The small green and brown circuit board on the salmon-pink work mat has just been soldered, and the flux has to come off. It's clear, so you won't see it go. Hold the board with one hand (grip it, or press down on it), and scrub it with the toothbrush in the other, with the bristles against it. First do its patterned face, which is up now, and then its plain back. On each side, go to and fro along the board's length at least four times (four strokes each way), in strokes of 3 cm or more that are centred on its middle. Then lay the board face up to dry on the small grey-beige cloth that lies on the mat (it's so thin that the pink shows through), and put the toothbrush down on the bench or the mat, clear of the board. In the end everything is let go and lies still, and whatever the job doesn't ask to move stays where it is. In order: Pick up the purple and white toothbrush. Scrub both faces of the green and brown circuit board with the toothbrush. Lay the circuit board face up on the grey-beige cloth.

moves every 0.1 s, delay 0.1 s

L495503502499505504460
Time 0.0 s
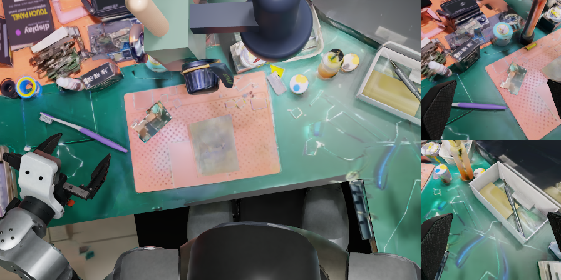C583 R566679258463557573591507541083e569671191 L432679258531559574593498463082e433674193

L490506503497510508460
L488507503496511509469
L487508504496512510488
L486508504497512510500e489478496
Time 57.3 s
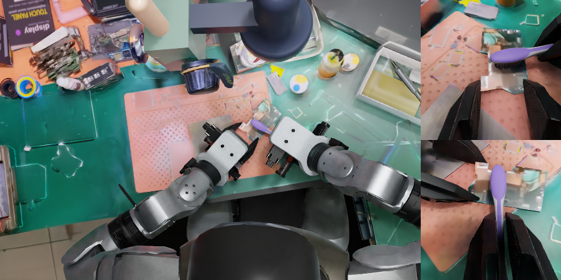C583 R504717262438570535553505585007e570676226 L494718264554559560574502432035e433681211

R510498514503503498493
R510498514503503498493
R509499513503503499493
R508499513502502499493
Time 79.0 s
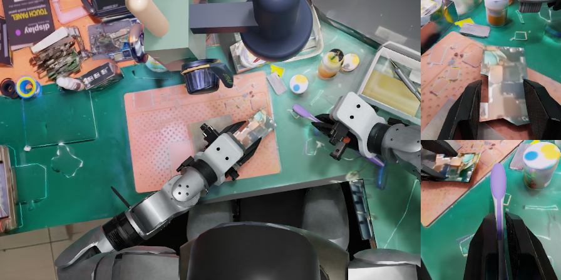C583 R522710267422557526549529582007e579664219 L495712264566545560567502425035e430678209

R505475497489499521493 L496459501520508485490
R504476496489499520493 L496459500520508484490
R502476495488499520493 L495459499520509485490
R501476495488499520493 L495460498520509485490
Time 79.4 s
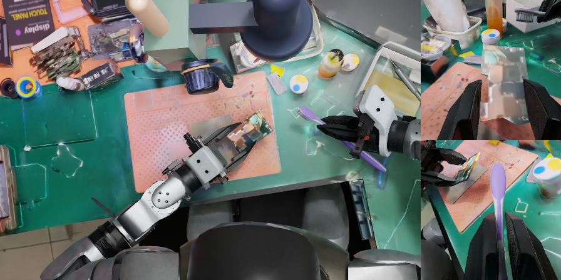C583 R523702265411541518538549579007e579663219 L494703263576526560561505421035e428674206

R499476495488499521493 L495461497519509486490e502501495
R498476496488499521493 L496461497519508485490
R498476495488499521493 L497461497519508486490
R498476495488499521493 L498461496519508486490
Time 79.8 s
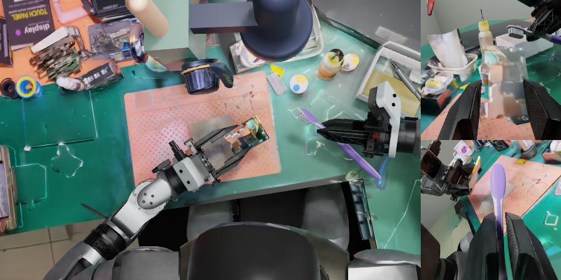C583 R521693262402517510519569570007e579664219 L493692260585501552552512415035e428675204

R497477494488499521493e496510499 L502461496519508486490
R496477494488498521493e495511498 L504462497518507485490
R495478494488498521493 L507464497518508485490
R494479493487498520493 L508466497517508485490
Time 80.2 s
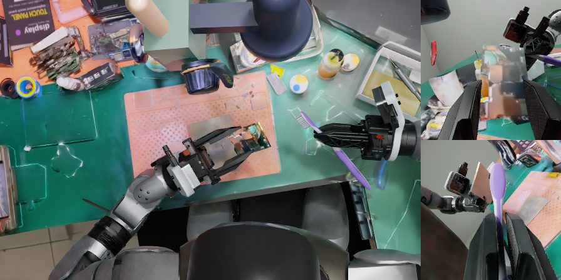C583 R519686260400496507501579561007e577667219 L495683259588482543546521414035e430677206

R491481493487499521493 L510468497517508486490
R489483491487498521493 L511469497516508486490
R490488491489498517493 L509475497513506489490
R493493493492498512493 L505480498510504491490
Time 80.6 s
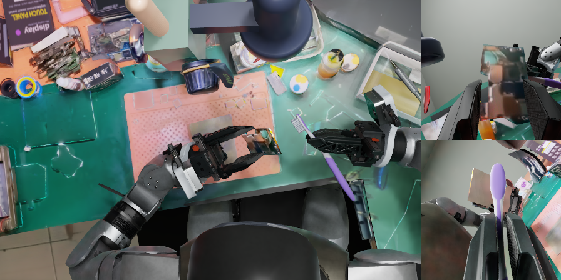C583 R515679258404473507479584550007e575671218 L499674258588463529541529413035e434683211

R494496495493499508493 L502484498508503493490
R495498495494499507493 L502485499508502493490
R495498496495499506493 L501486500507502494490
R495499496495499506493 L501487500506502494490
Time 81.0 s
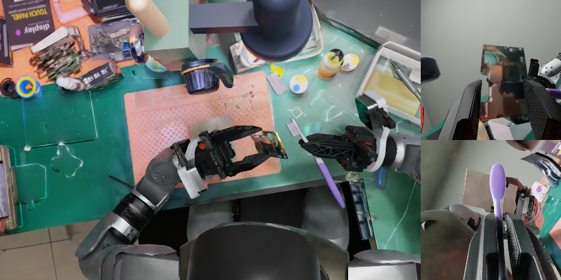C583 R513677256407463508470585544007e574673218 L502671257587456522539533414035e437685214

R496499496496499505493 L500488499506501495490
R497499497496500505493 L500488500505501495490
R497499497496500504493 L500488500506501495490
R497499497496499504493 L500488500506501495490
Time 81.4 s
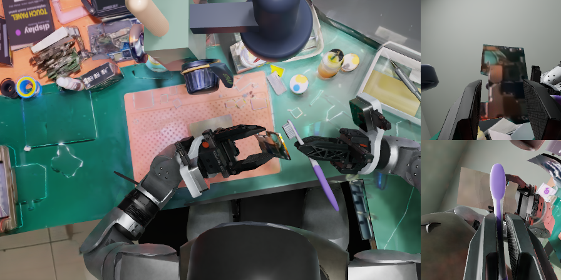C583 R512676255409458508465584541007e573675217 L503669257586453519538534414035e438686216

R497500497496499504493e494508495 L499488500505501495490
R497500497496499504493e493508495 L499488499505501495490
R497501497497500503493 L499488500505501495490e506504503
R498502498497500502493 L499488500506500495490
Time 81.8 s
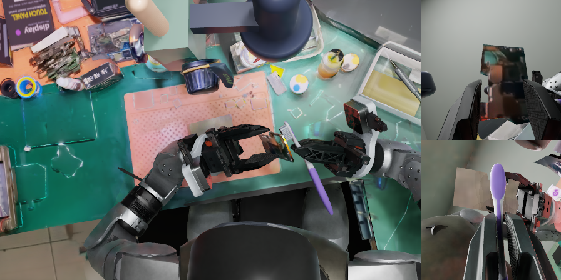C583 R511675254412454509460583538007e571677216 L504668256585450515536536414035e440687217

R497501497497500503493 L499488501506500495490
R497501497497499503493 L499490501505500496490
R497501497497499503493 L499489500505501495490
R497500497496499504493 L499489500505501495490
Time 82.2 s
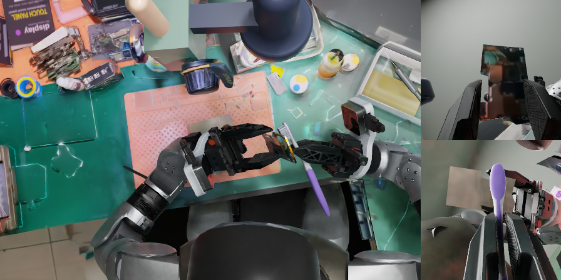C583 R510675254413451510458583537007e570678215 L505666257584448513536538415035e442688218

R497500497496499504493 L499488500505501495490
R498501497497499503493 L498490500505500496490
R499502498497499502493 L497491500504500496490
R499502498 L497492500504499497490
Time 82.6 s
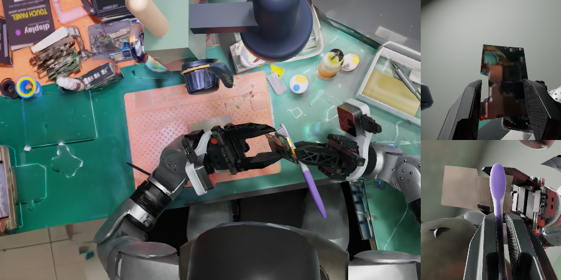C583 R509674254415449510455582535007e569679215 L506665256584446510536539415035e443689219

R499502498 L497492500503499497490
R499501498 L497491500503499497490
L497492500503499497490
L498494500502500498490
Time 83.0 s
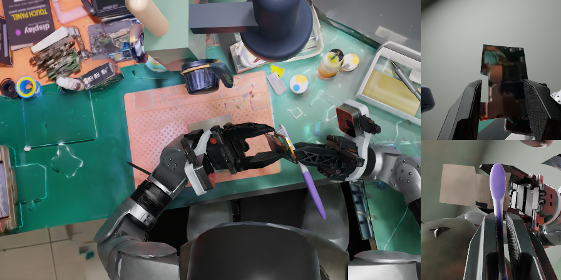C583 R509675253415448510454582534007e569679215 L505664256583444510537540416035e443689219

L498497500
hold
hold
hold
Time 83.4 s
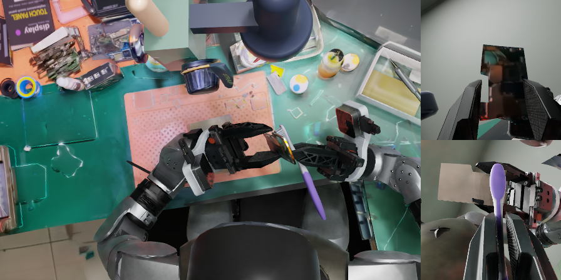C583 R509675253415448511454582533007e569679215 L505663257582443509537540416035e443689220

hold
R500499499
R500498497500501499493
R500497496
R500497498
R499497500
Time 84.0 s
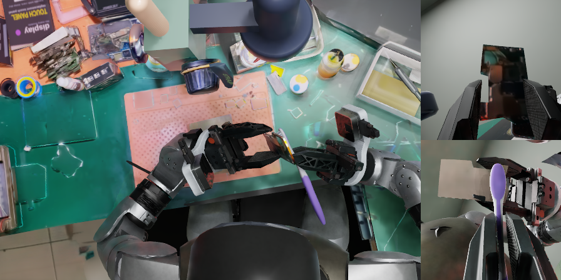C583 R508674252415449511454583532007e569679214 L505663257582443509537540416035e443689220

R499499500
R499499500
R498499500
R498498500
